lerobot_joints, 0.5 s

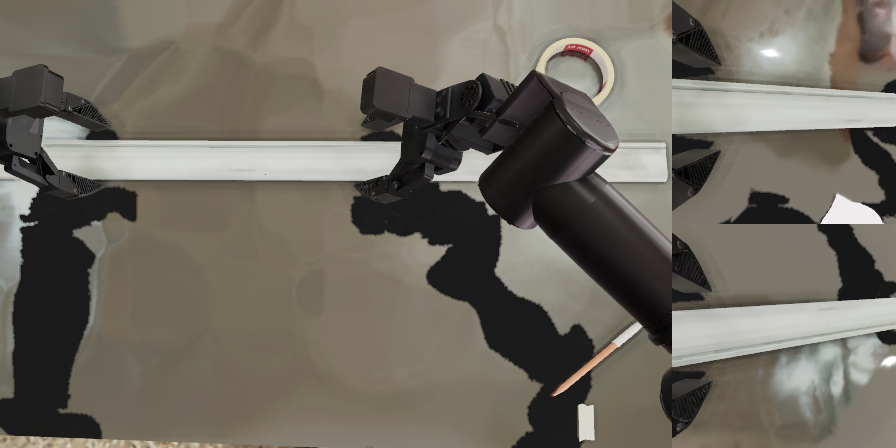R joints -49 -30 57 -87 -6 42 58, 502 -32 19, 7 54 -84, 99 -12 0, 77. L joints -41 42 -30 -59 -8 -5 -85, 500 309 18, 0 -52 -85, -100 0 0, 75. Camera 161 4 1039, 24 0 -97, 1 -100 0
{"right_j1.pos": -49.0, "right_j2.pos": -29.9, "right_j3.pos": 56.8, "right_j4.pos": -87.0, "right_j5.pos": -6.3, "right_j6.pos": 41.7, "right_j7.pos": 57.8, "right_grip.pos": 75, "left_j1.pos": -41.0, "left_j2.pos": 42.3, "left_j3.pos": -30.1, "left_j4.pos": -58.7, "left_j5.pos": -7.8, "left_j6.pos": -5.2, "left_j7.pos": -84.8, "left_grip.pos": 73}

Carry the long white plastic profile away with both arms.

{"right_j1.pos": -49.5, "right_j2.pos": -30.3, "right_j3.pos": 56.7, "right_j4.pos": -88.5, "right_j5.pos": -6.5, "right_j6.pos": 43.0, "right_j7.pos": 58.6, "right_grip.pos": 75, "left_j1.pos": -40.8, "left_j2.pos": 43.3, "left_j3.pos": -29.8, "left_j4.pos": -61.3, "left_j5.pos": -7.3, "left_j6.pos": -3.4, "left_j7.pos": -85.5, "left_grip.pos": 73}
